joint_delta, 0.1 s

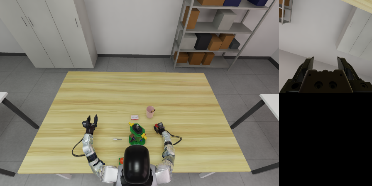R joints -45 -28 45 68 51 -6 24, 425 -178 19, 80 32 -50, -37 93 1, 47. L joints -19 30 40 -9 -42 42 -16, 369 318 263, 100 1 9, 2 94 -33, 49. Camera -130 5 1116, 65 -2 -76, 0 -100 3

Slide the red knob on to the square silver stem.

R460550496631490458547456 L500500500500500500500499
